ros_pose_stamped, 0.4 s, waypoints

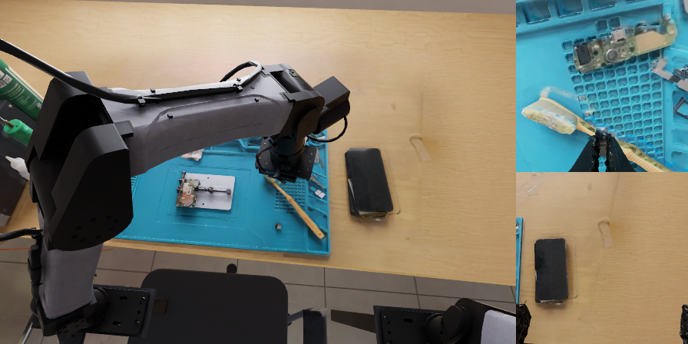R 270 -354 309, 47 1 -88, 0 -100 -2, 94. L 272 -33 42, 2 -3 -100, -21 -98 2, 7. Camera 31 -9 557, 43 6 -90, 7 -100 -3
right_pose: {position: {x: 0.2700, y: -0.3541, z: 0.3091}, orientation: {x: -0.970, y: 0.004, z: -0.241, w: 0.008}}
right_gripper: {position: 0.0940}
left_pose: {position: {x: 0.2715, y: -0.0328, z: 0.0420}, orientation: {x: 0.994, y: -0.106, z: 0.009, w: 0.013}}
left_gripper: {position: 0.0073}

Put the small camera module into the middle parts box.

right_pose: {position: {x: 0.2699, y: -0.3541, z: 0.3092}, orientation: {x: -0.970, y: 0.004, z: -0.241, w: 0.008}}
left_pose: {position: {x: 0.3053, y: 0.0654, z: 0.0753}, orientation: {x: 0.932, y: -0.360, z: 0.028, w: -0.004}}
left_gripper: {position: 0.0000}
